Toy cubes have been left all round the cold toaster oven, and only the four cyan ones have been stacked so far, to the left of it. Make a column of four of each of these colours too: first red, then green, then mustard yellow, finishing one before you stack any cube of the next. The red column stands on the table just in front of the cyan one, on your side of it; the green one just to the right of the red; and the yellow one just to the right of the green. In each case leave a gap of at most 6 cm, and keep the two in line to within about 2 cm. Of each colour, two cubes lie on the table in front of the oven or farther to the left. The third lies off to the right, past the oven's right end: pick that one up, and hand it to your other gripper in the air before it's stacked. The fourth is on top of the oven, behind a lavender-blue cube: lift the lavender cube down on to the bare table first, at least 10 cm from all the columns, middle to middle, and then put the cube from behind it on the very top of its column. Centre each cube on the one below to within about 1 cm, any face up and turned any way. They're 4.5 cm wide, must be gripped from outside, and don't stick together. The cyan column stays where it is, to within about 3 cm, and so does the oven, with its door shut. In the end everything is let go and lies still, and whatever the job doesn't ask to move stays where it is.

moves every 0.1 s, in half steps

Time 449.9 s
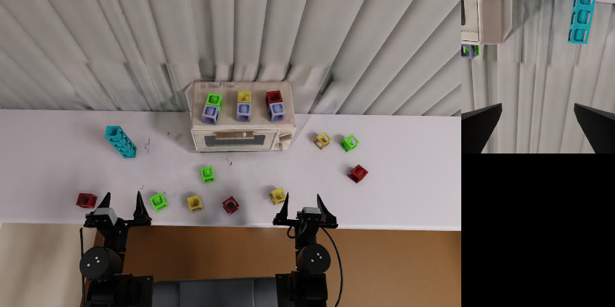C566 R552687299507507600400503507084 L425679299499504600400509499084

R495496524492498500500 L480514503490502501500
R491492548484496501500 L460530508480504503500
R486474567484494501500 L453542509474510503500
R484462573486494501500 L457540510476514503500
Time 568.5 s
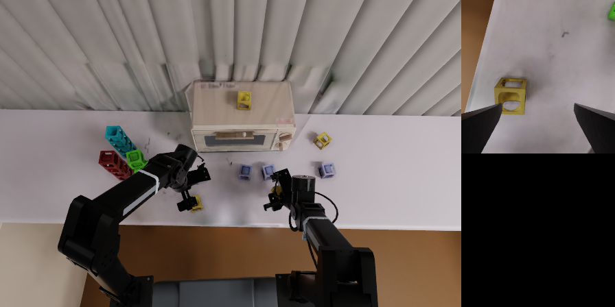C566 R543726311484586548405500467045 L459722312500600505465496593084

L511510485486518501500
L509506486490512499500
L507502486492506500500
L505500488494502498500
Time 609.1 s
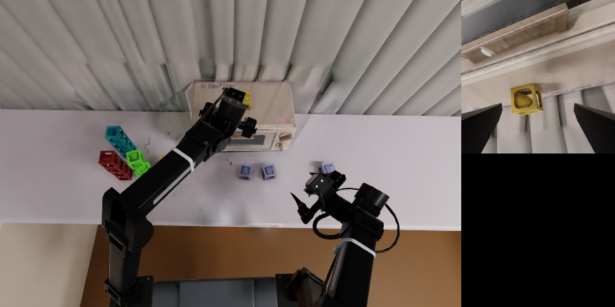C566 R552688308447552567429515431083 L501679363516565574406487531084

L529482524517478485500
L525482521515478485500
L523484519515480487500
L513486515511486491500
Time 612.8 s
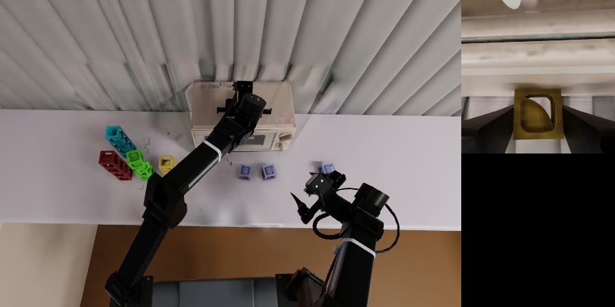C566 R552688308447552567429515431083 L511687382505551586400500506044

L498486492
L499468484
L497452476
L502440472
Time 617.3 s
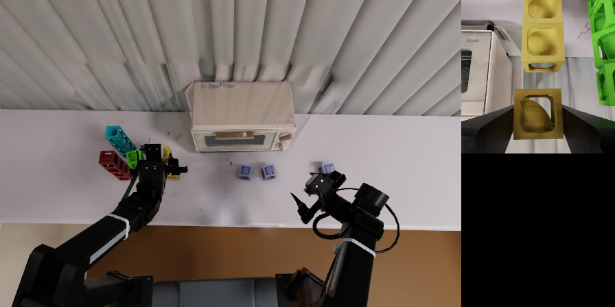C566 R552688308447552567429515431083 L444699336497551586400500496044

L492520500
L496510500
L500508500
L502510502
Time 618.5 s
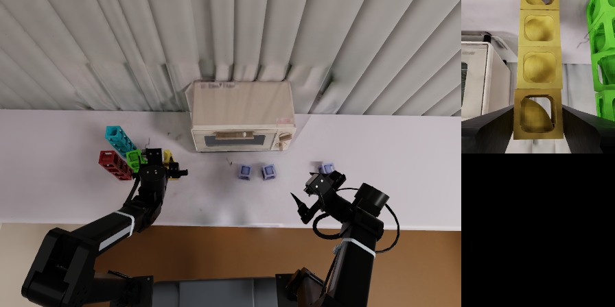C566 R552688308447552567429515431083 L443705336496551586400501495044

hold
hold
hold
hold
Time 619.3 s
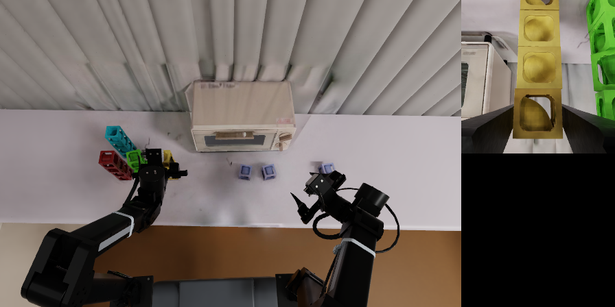C566 R552688308447552567429515431083 L443705336497551586400501496048

L500500500500500500516
hold
hold
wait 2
L500478500
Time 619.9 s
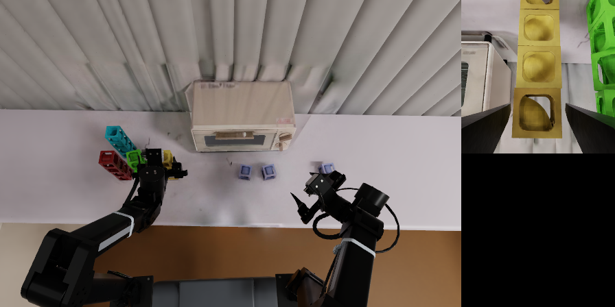C566 R552688308447552567429515431083 L443705336497550586400501496063

L500454502498498500500
L500436500
L496438492
L497442476496498502521
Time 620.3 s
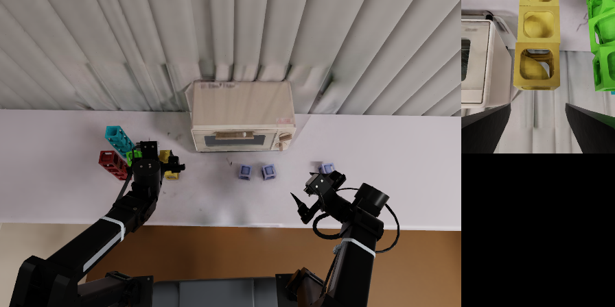C566 R552688308447552567429515431083 L443691336497550587400501496068

L500442468496498502521
L500446458496498500512
L499448454
L499454452
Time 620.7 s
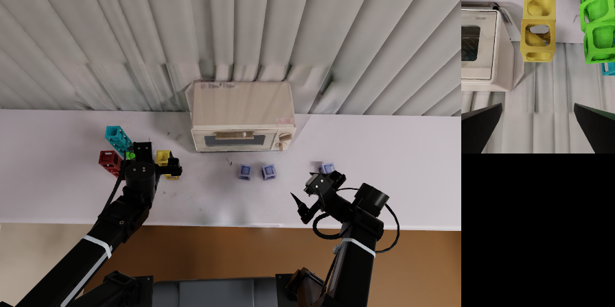C566 R552688308447552567429515431083 L443680328497550587400501496084

L499456452
L498476468
L497494486
L496504496
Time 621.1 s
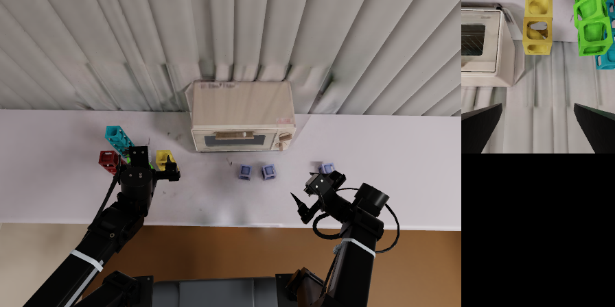C566 R552688308447552567429515431083 L443675323497550586400501496084

hold
hold
hold
hold
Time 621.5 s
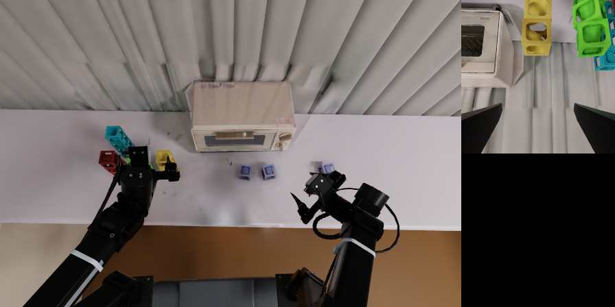C566 R552688308447552567429515431083 L443675323496551586400501495084

hold
hold
hold
hold
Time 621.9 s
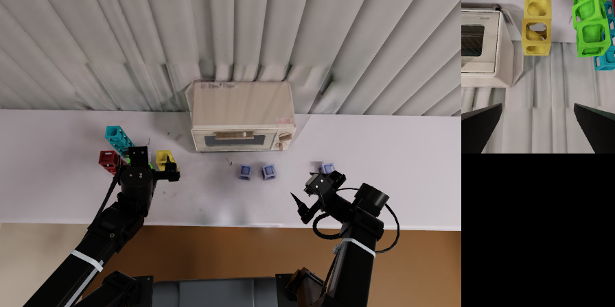C566 R552688308447552567429515431083 L443675323496551586400501495084

hold
hold
hold
hold
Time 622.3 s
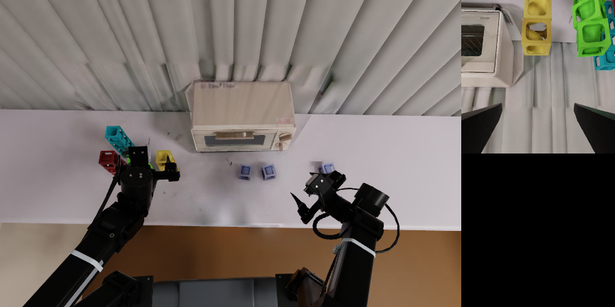C566 R552688308447552567429515431083 L443675323496551586400501495084

hold
hold
hold
hold
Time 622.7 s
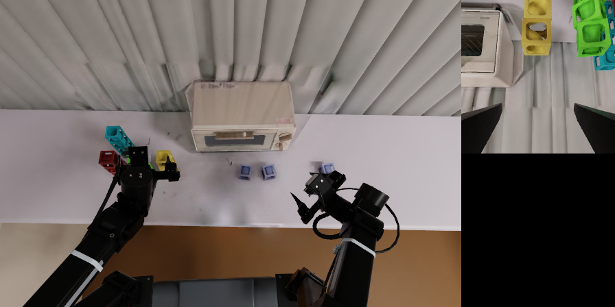C566 R552688308447552567429515431083 L443675323496551586400501495084

done
